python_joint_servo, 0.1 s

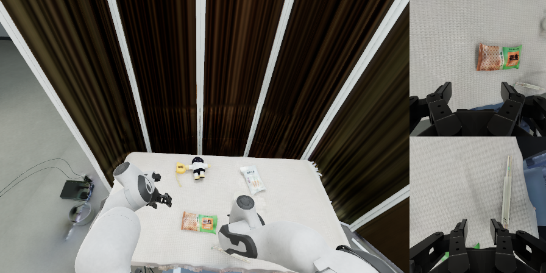R joints 9 -11 20 -165 10 153 81, 306 -93 105, -2 0 -100, -96 28 2, 34. L joints 15 -24 -1 -155 -25 125 -17, 367 268 230, 2 -35 -94, 1 -94 35, 70. Camera -45 60 1150, 70 3 -72, 6 -100 3
right.servo_j([0.160, -0.196, 0.342, -2.884, 0.178, 2.676, 1.412])
right.gripper.move(0.034)
left.servo_j([0.253, -0.419, -0.019, -2.702, -0.438, 2.174, -0.292])
left.gripper.move(0.070)

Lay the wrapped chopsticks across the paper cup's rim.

right.servo_j([0.231, -0.244, 0.385, -3.002, 0.250, 2.762, 1.468])
left.servo_j([0.304, -0.538, -0.054, -2.685, -0.290, 2.067, -0.378])
